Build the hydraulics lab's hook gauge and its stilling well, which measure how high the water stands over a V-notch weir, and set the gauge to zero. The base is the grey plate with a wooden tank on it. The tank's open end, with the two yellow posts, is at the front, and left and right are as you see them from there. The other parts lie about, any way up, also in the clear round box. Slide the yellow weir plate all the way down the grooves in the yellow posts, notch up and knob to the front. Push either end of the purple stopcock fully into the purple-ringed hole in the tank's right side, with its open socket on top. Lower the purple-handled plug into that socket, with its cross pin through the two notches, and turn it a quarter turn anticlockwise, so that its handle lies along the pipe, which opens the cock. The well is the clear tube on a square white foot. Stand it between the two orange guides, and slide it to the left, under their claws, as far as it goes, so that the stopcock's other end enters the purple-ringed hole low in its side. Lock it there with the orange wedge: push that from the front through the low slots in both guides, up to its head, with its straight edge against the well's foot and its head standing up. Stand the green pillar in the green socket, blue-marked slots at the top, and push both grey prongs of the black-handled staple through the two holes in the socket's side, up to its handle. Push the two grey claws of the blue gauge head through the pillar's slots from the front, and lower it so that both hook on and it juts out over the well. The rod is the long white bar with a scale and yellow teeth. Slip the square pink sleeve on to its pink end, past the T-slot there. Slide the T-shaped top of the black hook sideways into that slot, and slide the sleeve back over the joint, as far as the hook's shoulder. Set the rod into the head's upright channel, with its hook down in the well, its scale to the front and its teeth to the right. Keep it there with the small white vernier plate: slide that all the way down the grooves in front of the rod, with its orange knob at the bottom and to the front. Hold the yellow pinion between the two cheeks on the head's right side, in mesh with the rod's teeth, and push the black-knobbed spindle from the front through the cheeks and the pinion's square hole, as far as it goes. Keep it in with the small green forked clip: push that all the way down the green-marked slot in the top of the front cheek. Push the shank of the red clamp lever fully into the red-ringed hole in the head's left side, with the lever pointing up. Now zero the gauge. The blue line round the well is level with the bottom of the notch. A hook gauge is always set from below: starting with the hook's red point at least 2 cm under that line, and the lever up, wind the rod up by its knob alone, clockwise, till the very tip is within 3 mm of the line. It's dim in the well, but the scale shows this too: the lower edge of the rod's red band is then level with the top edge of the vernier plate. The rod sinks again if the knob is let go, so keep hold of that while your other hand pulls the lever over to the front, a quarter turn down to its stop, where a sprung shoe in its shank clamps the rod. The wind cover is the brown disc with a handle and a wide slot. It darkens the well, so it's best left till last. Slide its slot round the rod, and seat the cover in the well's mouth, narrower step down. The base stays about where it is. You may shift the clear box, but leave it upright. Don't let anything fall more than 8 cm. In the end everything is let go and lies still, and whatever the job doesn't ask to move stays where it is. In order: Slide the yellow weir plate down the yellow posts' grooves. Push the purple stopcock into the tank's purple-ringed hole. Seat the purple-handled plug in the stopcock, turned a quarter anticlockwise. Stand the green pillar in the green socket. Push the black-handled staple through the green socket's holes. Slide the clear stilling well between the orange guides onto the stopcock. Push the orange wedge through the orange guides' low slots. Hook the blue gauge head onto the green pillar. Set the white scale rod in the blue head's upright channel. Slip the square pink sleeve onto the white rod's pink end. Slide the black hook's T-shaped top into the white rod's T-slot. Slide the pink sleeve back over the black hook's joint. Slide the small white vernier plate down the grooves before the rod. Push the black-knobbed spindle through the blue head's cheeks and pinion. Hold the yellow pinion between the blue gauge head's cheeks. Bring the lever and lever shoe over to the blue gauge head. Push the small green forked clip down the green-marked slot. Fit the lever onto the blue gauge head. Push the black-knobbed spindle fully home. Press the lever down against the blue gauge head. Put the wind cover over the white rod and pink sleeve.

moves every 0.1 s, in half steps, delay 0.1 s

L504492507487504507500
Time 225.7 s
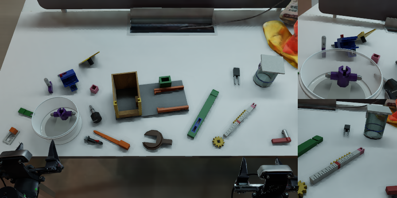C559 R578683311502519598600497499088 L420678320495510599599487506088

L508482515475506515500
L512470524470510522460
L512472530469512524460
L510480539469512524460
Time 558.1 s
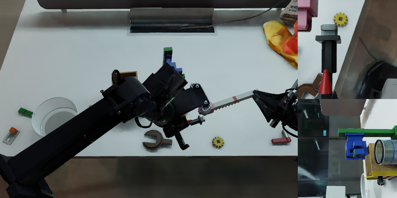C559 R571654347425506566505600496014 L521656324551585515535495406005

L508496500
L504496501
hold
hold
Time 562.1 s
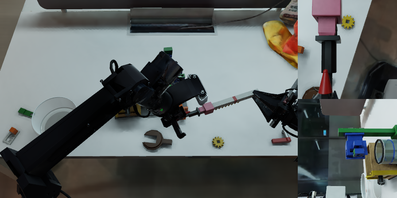C559 R571654347425506566504600496014 L521656330552585513534494406007

L499502502500500502513
L498506500
L498506500
L499506502
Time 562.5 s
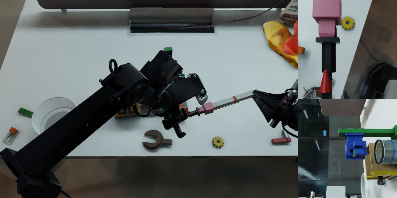C559 R571654347425506566504600496014 L520655330552584513534494406021

L500504502
hold
hold
hold
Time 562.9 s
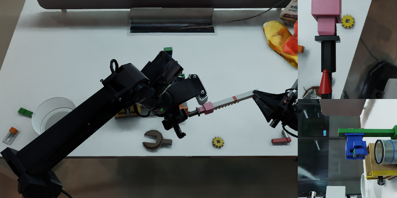C559 R571654347425506566504600496014 L520656330551585513534494406021

hold
hold
L489482497
L478466493
L485450498502500493520
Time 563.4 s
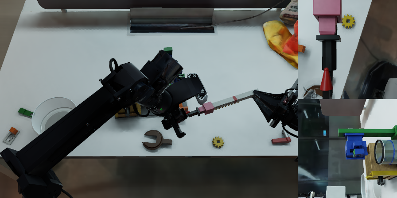C559 R571654347425506566504600496014 L520654330551585513534495406021

L496446501503500487520
L521454509505500478511
L535472510504502476500
L541480514505502478500
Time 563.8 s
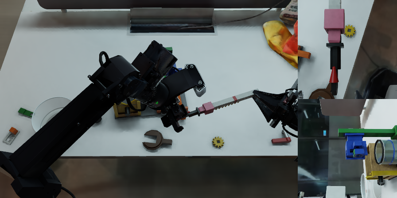C559 R571654347425506566504600496014 L520647331557581516534495406041

L538478511505502480500
L526482506502502485500
L521498503501502487500
L517508502499500490500
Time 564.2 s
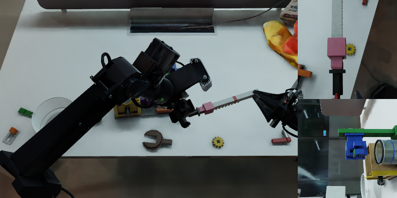C559 R571654347425506566504600496014 L525644334564574518533495406041

L517504504501500489500
L517492502503500487500
L517494502503502487500
L516496500503502487500
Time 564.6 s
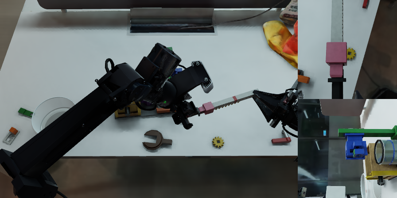C559 R571654347425506566504600496014 L528648335567572519533494406041

L513496501501502489500
L508488500502502491500
L505486497500502494500
L503488497
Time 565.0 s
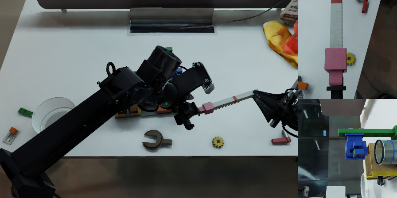C559 R571654347425506566504600496014 L529649335569570519532494406041

L503488497
L503488495
L501492498
L500494498
